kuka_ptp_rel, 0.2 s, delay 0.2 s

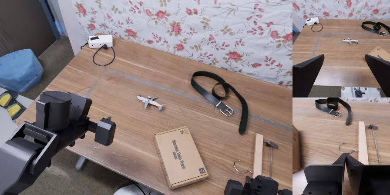R joints -11 92 40 14 -17 -12, 409 -278 73, 79 15 -60, 17 -99 -2, 0. L joints 0 69 74 -43 0 0, 354 248 290, 78 -1 -63, -1 -100 0, 86. Camera 143 13 783, 54 19 -82, 35 -94 1

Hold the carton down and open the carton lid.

R: PTP_REL {A1 3.48, A2 4.19, A3 -2.61, A4 10.16, A5 -2.17, A6 0.39}
